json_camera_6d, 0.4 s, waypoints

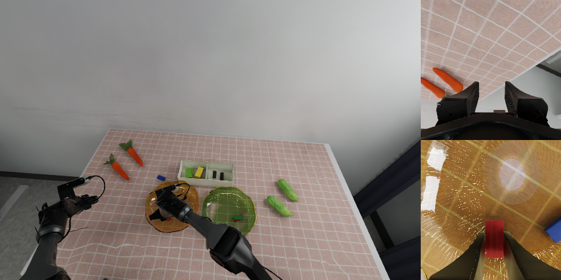R -191 332 881, -16 54 83, 89 -29 36, 18. L -509 252 788, -27 18 95, -90 31 -32, 36. Camera 903, 3 -68 -73
{"right": {"position": [-0.191, 0.332, 0.881], "rotation": [-0.434, -0.789, 0.435, 0.887, -0.290, 0.359], "gripper": 0.018}, "left": {"position": [-0.509, 0.252, 0.788], "rotation": [0.354, 0.932, -0.076, -0.895, 0.314, -0.316], "gripper": 0.036}}

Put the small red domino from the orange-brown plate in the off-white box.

{"right": {"position": [-0.155, 0.272, 0.859], "rotation": [-0.351, -0.843, 0.408, 0.919, -0.227, 0.321], "gripper": 0.005}, "left": {"position": [-0.509, 0.252, 0.788], "rotation": [0.353, 0.932, -0.078, -0.895, 0.313, -0.318], "gripper": 0.036}}
